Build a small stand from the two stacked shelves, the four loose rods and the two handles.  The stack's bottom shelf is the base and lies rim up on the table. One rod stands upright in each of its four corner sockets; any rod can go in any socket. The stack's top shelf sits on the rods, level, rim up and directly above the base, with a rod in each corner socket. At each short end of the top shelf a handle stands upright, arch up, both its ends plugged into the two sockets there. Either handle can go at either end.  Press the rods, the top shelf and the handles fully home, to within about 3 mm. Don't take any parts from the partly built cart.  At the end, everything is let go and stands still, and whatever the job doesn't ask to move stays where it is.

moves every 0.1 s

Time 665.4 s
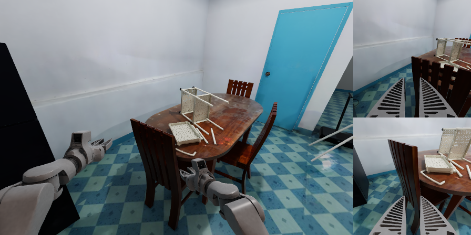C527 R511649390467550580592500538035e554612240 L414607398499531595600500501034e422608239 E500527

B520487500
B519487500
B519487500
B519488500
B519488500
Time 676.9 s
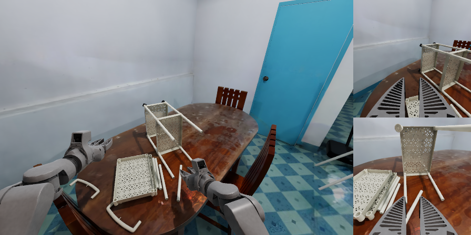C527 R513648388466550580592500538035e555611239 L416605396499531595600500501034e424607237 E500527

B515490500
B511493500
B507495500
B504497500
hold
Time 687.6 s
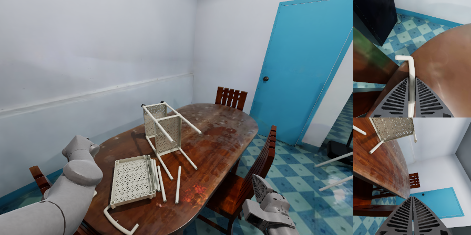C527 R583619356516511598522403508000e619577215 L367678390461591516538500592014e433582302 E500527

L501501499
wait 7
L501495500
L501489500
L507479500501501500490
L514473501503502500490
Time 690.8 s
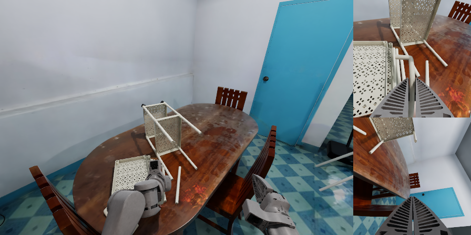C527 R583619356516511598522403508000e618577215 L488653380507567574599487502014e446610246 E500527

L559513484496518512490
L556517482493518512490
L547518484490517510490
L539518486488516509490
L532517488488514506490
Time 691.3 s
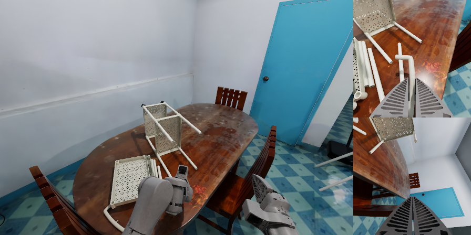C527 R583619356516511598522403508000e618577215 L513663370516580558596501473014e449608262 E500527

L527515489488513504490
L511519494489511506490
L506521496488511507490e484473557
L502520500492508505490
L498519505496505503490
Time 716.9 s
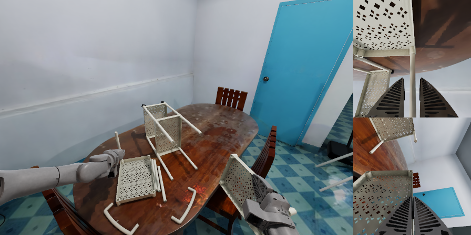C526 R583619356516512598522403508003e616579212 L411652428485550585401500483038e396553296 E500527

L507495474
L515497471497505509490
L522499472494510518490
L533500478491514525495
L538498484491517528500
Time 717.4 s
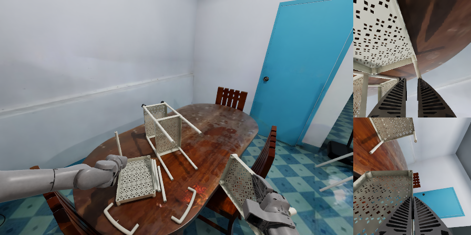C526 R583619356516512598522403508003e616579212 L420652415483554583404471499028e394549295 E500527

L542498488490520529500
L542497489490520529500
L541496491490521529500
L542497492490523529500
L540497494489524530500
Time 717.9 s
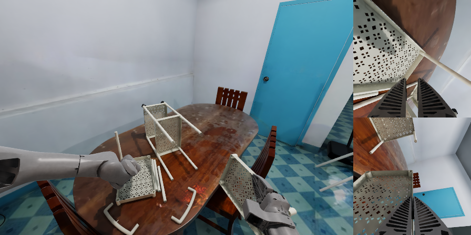C526 R583619356516512598522403508003e616579212 L439654408483561578437433539028e404544306 E500527

L541498494489525530500
L540498495489526530500e539486528
L539499495488527530500e546481528
L537502494487529530500
L538499497488530530500
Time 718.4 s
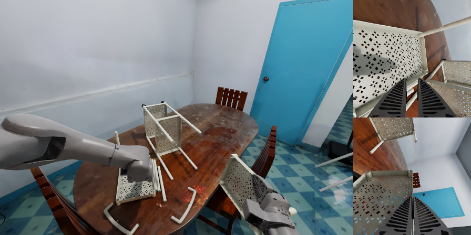C526 R583619356516512598522403508003e616579212 L456659401485570569503430571028e426535319 E500527

L536496501489529528500
L536496502489529526500e577458511
L536497503488530523500e574461502
L539497505489531522500
L535501502488531521500
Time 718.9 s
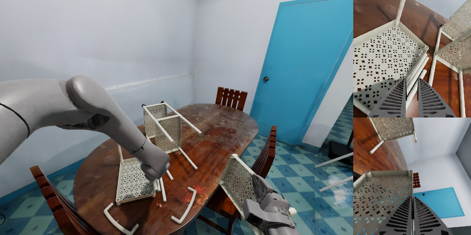C526 R583619356516512598522403508003e616579212 L469663399485579559565463566028e458520322 E500527

L532505498487532520500
L528506497487533519500
L525508495487532518500
L519507496491524513500
L514504497494516509500
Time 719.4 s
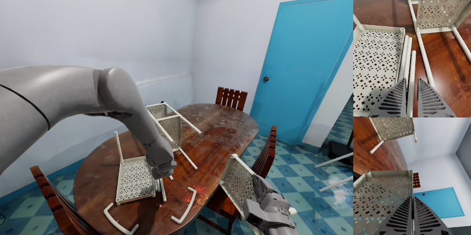C526 R583619356516512598522403508003e616579212 L479667396487586549595498530028e474517318 E500527

L506501499497508504500
L504499501499503501500e498499501
L501498503
hold
hold
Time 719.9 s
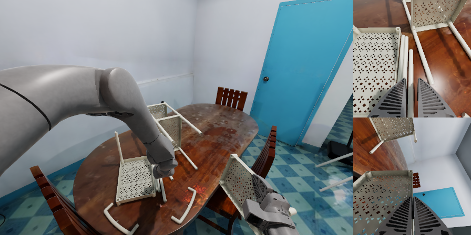C526 R583619356516512598522403508003e616579212 L480667396487587548597500525028e474517317 E500527

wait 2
L501505503
L501509505
L499514506
L498516507
L499515506
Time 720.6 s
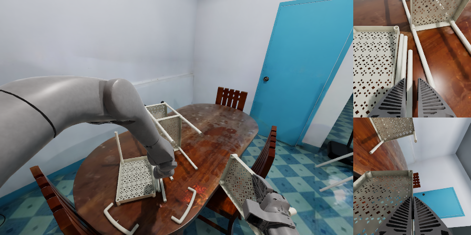C526 R583619356516512598522403508003e616579212 L480671399487587548597500525028e474523318 E500527

L499512504
L500509503
L500508503
L500508503
L500507503
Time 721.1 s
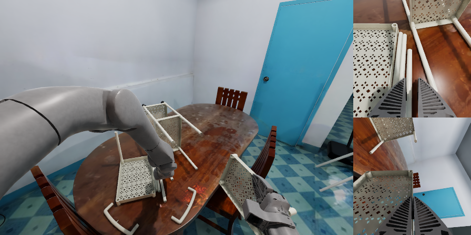C526 R583619356516512598522403508003e616579212 L480676401487587548597500525028e475528318 E500527

L501506503
L500505502
L500504501
L500503501
L500502501501500500472
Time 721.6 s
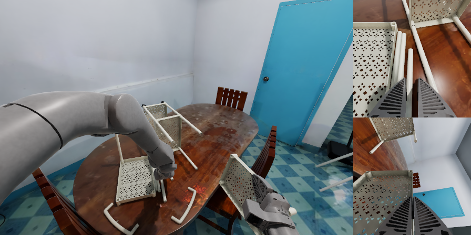C526 R583619356516512598522403508003e616579212 L480678402488587548597500525028e475530318 E500527

L500501500501500500472
L500500500501501500488
L501500500500501500488
L501500500500500500488
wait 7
L499494501
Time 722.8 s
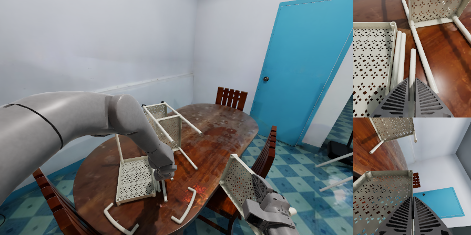C526 R583619356516512598522403508003e616579212 L480678402488587548597500525013e474529318 E500527

L499487501
L492472504503494495490
L483461507506487490490
L471456515510479483490
L464457519512474477490
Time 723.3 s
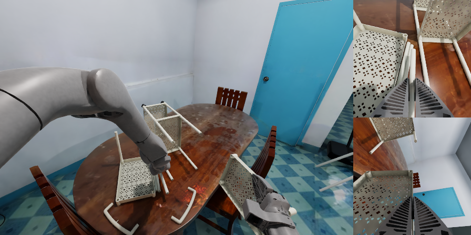C526 R583619356516512598522403508003e616579212 L475663405493584554588480543013e464517320 E500527

L460463520510472473490
L461469519508472470490
L463476518506473469490
L464480517505474469490
L469484515503475469490
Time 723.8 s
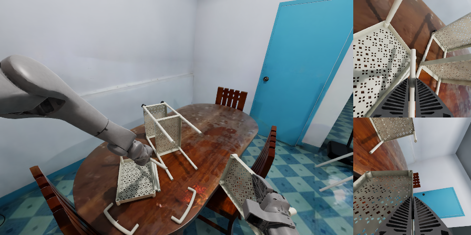C526 R583619356516512598522403508003e616579212 L459650414508576564538438569013e431512319 E500527

L471487513501475469490
L473488514500476469490
L473488516499476469490
L476488517498476470490
L478488518498477471490
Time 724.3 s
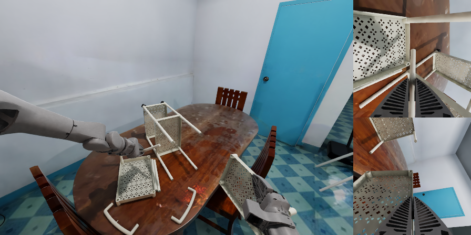C526 R583619356516512598522403508003e616579212 L449642422520569569472436572013e410518312 E500527

L483490521497476469490
L487491525496475467490
L496496531494475466490
L502501534492475466490
L512510533489476471490
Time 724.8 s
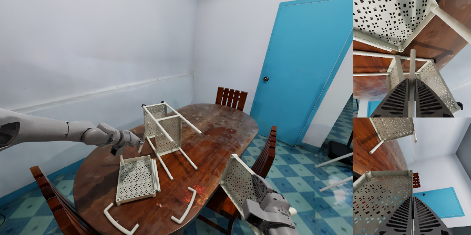C526 R583619356516512598522403508003e616579212 L447636438527562573416478550013e408527311 E500527

L519517531487479475490
L518524520489486484490
L512527510491491491490
L507523502495496496490
L504515500
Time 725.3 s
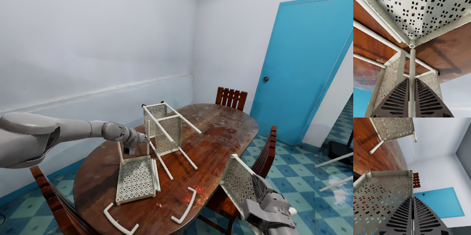C526 R583619356516512598522403508003e616579212 L453645446527566570406503533013e421536318 E500527

L501508499
L500502501
hold
hold
hold
L501502501
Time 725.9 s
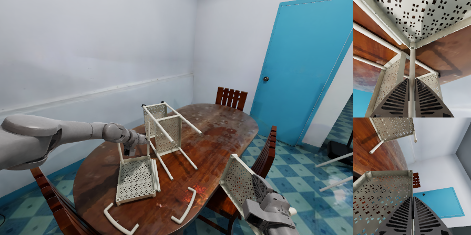C526 R583619356516512598522403508003e616579212 L453646446527567570406503533013e422537318 E500527

L501505500
L501507500
L501507500
L501506501
L501505502
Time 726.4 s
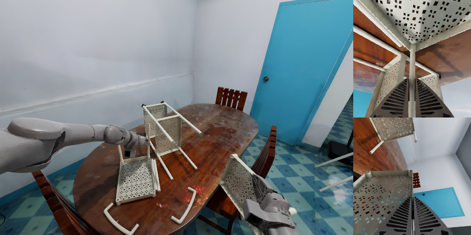C526 R583619356516512598522403508002e616579212 L454649446527566570406504533013e424539319 E500527

L502503504
L502501505
L502502503
L501504500
L499504496503500499490
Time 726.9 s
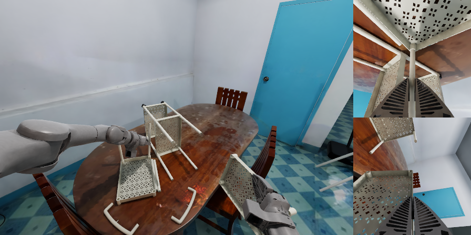C526 R583619356516512598522403508002e616579212 L455650447528565570406504533013e426541319 E500527

L497503493507500498490
L494503490509500497490
L492504489510500497490
L493504490509500498490
L493505490507500498490
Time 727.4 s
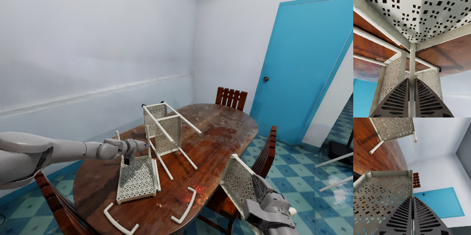C526 R583619356516512598522403508002e616579212 L454650444531552580406504534013e416546314 E500527

L495504494504500499490
L497504496
L499502498
L499502499
L498502499
L499501499
hold
hold
L498501500
L498501500
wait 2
L499502500
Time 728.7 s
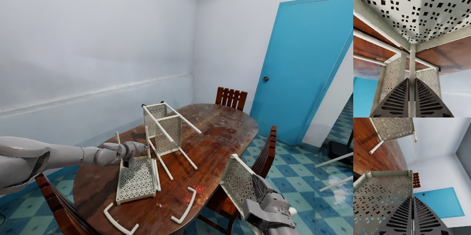C526 R583619356516512598522403508002e616579212 L453650443531550581406503534013e415548313 E500527

L499503500
L500506499
L501508498
L501508498
L501510497
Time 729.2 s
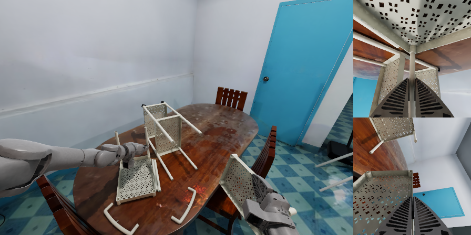C526 R583619356516512598522403508002e616579212 L452652443531549581406503534013e416549313 E500527

L501510496
L501509496
L501507497
L501507497
L501506497
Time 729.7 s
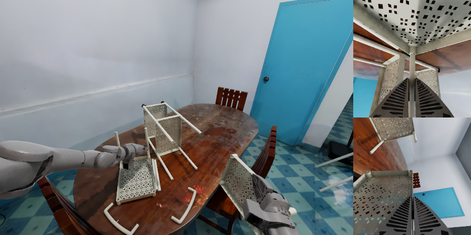C526 R583619356516512598522403508002e616579212 L452653443531549581406503534013e417550313 E500527

L501506497
L501506497
L501506497
L501506497
L501506497
L501505497
L501504498
L502502499498500500528
L502500499498500500528
L501500497499500500523
L498498496
L494497486
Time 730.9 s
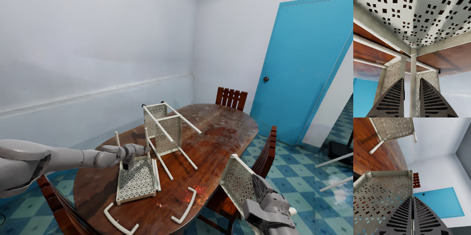C526 R583619356516512598522403508002e616579212 L452653441531551580406503534039e414549312 E500527

L491493479500499499500
L493494478498493492490
L496496480497488485490
L503501483495482478495
L506507484493478474500
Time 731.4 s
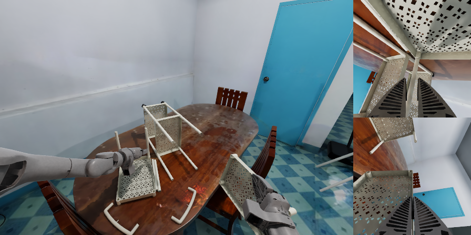C526 R583619356516512598522403508002e616579212 L451651432526548584405527515028e405549306 E500527

L510509485493477472500
L510511484493477471500
L510511484493477471500
L510511483493477471500
L512511483494478471500e501528488
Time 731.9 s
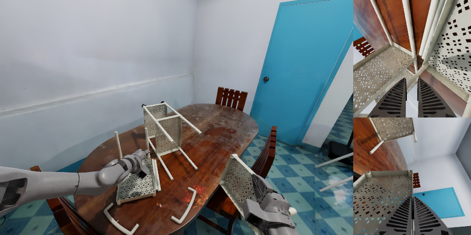C526 R583619356516512598522403508002e616579212 L455651427514545588433570475028e404558301 E500527

L513512483495478470500e503530487
L513517480495478470500
L514515481495479470500
L515513483496479470500
L514514482496479470500
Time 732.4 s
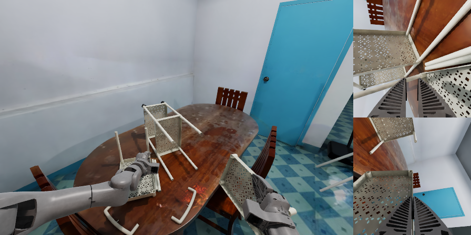C526 R583619356516512598522403508002e616579212 L459653422503545589492589456028e407572295 E500527

L516516481497479469500
L516516481498479469500
L517519480498479469500
L518519480498480469500
L518520481498480469500
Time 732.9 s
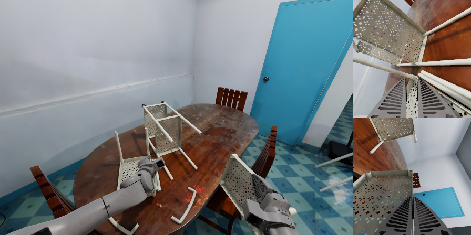C526 R583619356516512598522403508002e616579212 L463656417493545589554577465028e416589284 E500527

L519519482499479469500
L520517483501479469500
L521517483501479469500
L520518484502479469500
L521517486503479469500e545523471
